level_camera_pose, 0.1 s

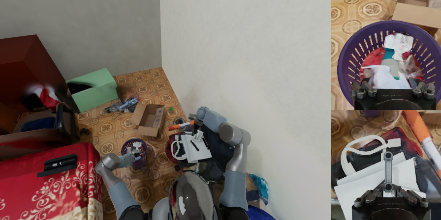R 221 1146 706, -13 99 3, 24 0 97, 23. L -323 1437 662, -7 84 54, 99 1 10, 82. Camera 1722, -1 76 65, 100 1 0
R555787427487599503524500597023 L419859416493584554599501510082

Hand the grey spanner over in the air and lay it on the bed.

R543784418485599501512501599005 L420846414494583556600500510083
